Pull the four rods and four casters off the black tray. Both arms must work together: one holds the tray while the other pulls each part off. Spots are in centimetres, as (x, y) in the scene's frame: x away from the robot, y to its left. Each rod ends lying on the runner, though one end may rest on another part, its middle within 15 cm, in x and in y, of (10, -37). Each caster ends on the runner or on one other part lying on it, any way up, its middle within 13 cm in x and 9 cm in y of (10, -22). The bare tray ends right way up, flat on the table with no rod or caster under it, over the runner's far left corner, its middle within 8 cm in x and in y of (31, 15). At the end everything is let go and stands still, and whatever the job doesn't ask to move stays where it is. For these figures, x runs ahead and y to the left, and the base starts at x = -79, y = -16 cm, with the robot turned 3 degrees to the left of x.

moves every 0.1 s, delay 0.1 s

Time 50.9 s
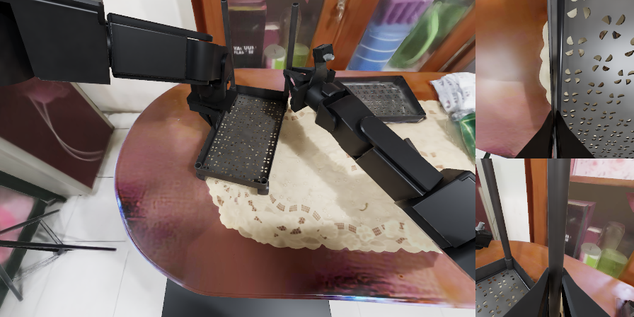C560 R527585362454510588588492547013e601586263 L483610337496599487595500470002e429521312

R497487496503517501490 L498502498
R498488496503517502490 L498502498
R498489496503517501490 L498502498
R498489497503518502490 L498502498
R497490498503515502490 L498502498
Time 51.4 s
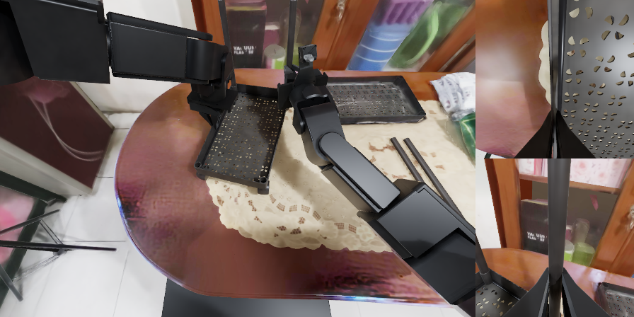C560 R528583362487508599598487514013e588594263 L483610337497599487595499469003e429521312

R497492499503512502490 L497502499
R498493498502506501490 L498502499
R497495499 L498502499
R499493499 L499502499
R500493499
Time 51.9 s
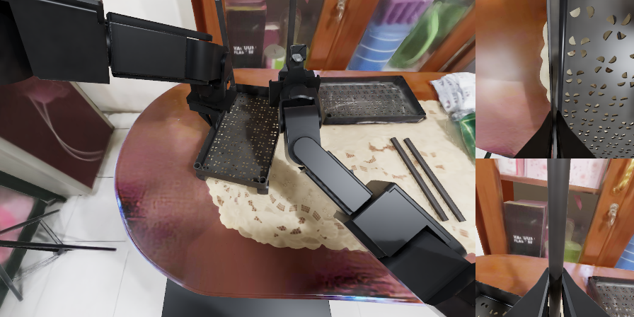C560 R528582362501506600599487500013e579597264 L482610337496599487595500469004e429521312

R500493499
R500493499
R500493499
R499493498
R499493498
R499493499
R499494499
R499494499
R499493499
R500493498503499502490
R500493497503499502490
R501495496503500503490
R503500497 L502496503
R503506498498492502490 L503495504
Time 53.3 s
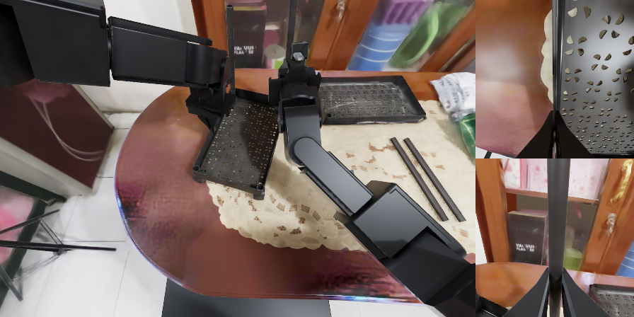C560 R527578361500500600599488500013e581596264 L481612336495599485595501469002e429522312

R501507498496484502490 L503495504
R511504498497484499490 L503495504
R514503500498484498490 L503495504
R510500500500499499490 L503495504
R512497502501515499490 L503495504
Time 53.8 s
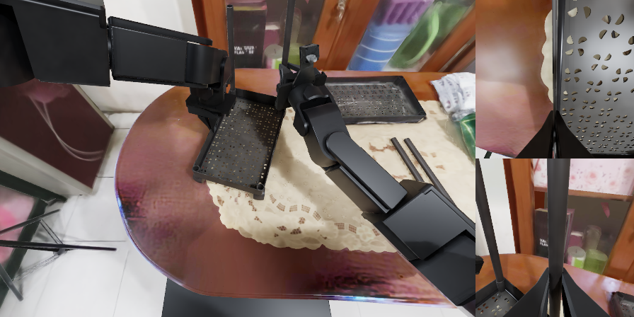C560 R526580360476503597597491524013e590593263 L481612336495599485595501469002e429522312

R496499499501517502490 L502496503
R491506498500516501490 L501496503
R496514499498517500490 L502496503
R501517501497518499490 L501496503
R499516500497519499490 L502496503
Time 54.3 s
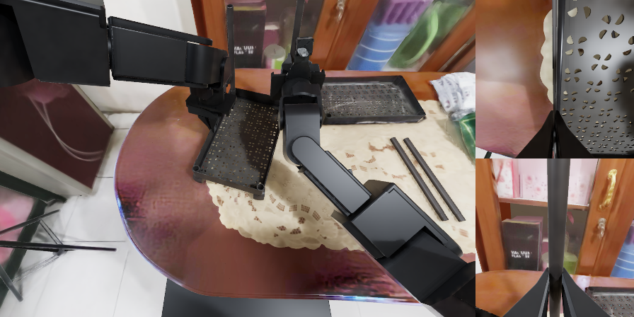C560 R529575361508496600599491491013e577597265 L481612336495599485595500469002e429522312

R497515500497518499490 L501496503
R495514503496501500490 L501496503
R496510505496486499490 L501497503
R510504500498491498490 L501496503
R512500498e512500494 L501496503
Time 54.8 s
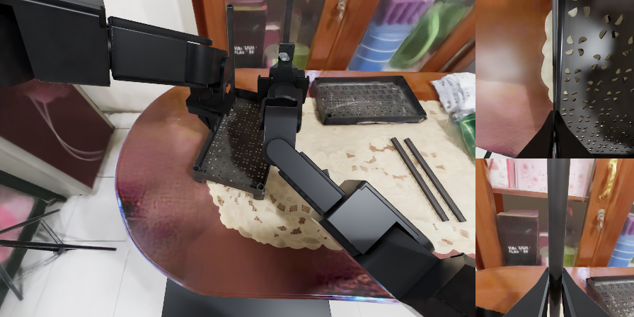C560 R526579361514499599598490486013e569598266 L481612336495599485595500469002e429522312

R501502498 L501496503
R500503498 L501497503
R502506498 L501496503
R503507498 L501497502
R503507498 L501497502
R503507498 L501498502
R503507498 L501497502
R503507498 L501498502
R503506498 L501498502
